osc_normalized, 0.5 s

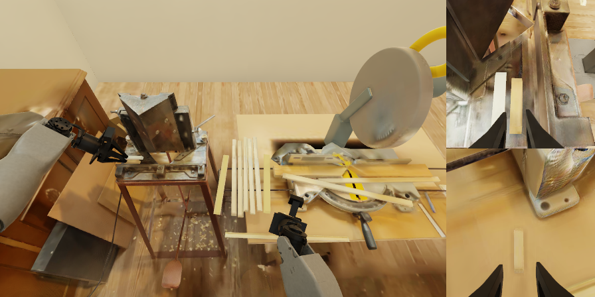R 411 -161 47, 53 -20 -82, -35 -94 0, 30. L 590 414 161, -4 -73 -68, -100 -2 7, 18. Base. Head 0 56. Camera 163 63 823, 58 0 -81, 1 -100 1

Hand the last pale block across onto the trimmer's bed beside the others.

[-0.002, -0.013, -0.072, 0.003, 0.022, -0.011, 0.28, 0.000, 0.000, 0.000, 0.000, 0.000, 0.000, 0.60, 0.000, 0.000, 0.000, 0.000, 0.000]
